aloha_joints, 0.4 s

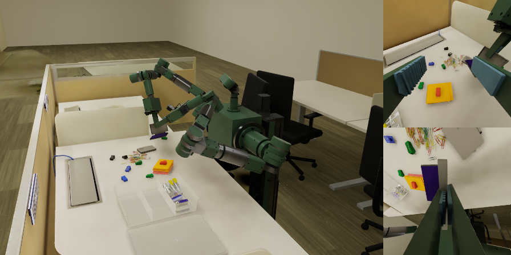R joints 37 46 -12 -102 135 82 91, 414 -250 160, -8 39 -92, -57 -77 -28, 3. L joints -25 95 -23 -116 -65 91 -83, 440 -65 242, 63 -54 -55, -65 -76 1, 73. Torso joints 509. Base. Head -18 46. Camera 904 1461 791, -35 -87 -34, -93 38 0
[-0.429, 1.652, -0.408, -2.016, -1.137, 1.588, -1.449, 0.85, 0.652, 0.802, -0.210, -1.779, 2.357, 1.430, 1.596, 0.03, 0.509, 0.000, 0.000, 0.000, -0.312, 0.803]

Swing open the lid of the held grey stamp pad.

[-0.429, 1.651, -0.408, -2.016, -1.138, 1.589, -1.449, 0.84, 0.810, 0.672, -0.246, -2.114, 2.249, 1.386, 1.650, 0.00, 0.509, 0.000, 0.000, 0.000, -0.312, 0.801]
